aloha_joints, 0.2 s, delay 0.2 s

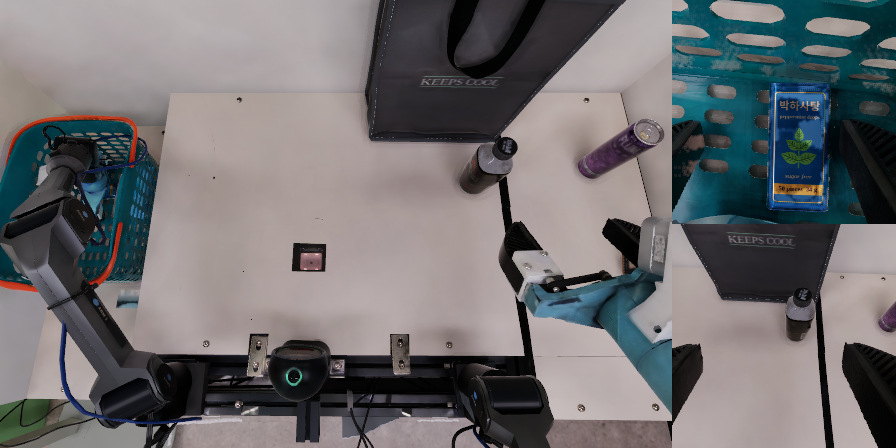R joints 0 41 -67 0 69 -1, 207 -280 492, 78 2 -62, 4 -100 1, 94. L joints 26 153 -113 30 52 -88, 419 593 21, -6 39 -92, 99 11 -2, 90. Camera 112 -27 863, 27 1 -96, 0 -100 -1
[0.453, 2.665, -1.972, 0.516, 0.901, -1.540, 0.96, 0.001, 0.718, -1.167, 0.006, 1.205, -0.021, 1.00]

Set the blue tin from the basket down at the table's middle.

[0.453, 2.670, -1.970, 0.521, 0.891, -1.534, 0.95, 0.001, 0.718, -1.167, 0.006, 1.205, -0.021, 1.00]
